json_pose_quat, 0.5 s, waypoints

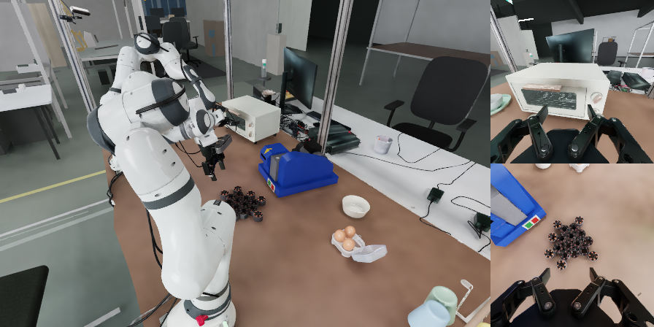R 258 -66 171, 19 -23 -95, -78 -63 0, 88. L 601 416 172, 91 30 -30, 31 -95 1, 88. Camera -126 -927 853, 43 71 -55, 86 -52 0
{"right": {"position": [0.258, -0.066, 0.171], "rotation": [0.066, 0.893, -0.425, 0.136], "gripper": 0.088}, "left": {"position": [0.601, 0.416, 0.172], "rotation": [0.090, -0.794, -0.130, -0.587], "gripper": 0.088}}

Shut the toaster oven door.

{"right": {"position": [0.253, -0.067, 0.177], "rotation": [0.068, 0.891, -0.429, 0.133]}, "left": {"position": [0.601, 0.415, 0.173], "rotation": [0.094, -0.795, -0.126, -0.586]}}
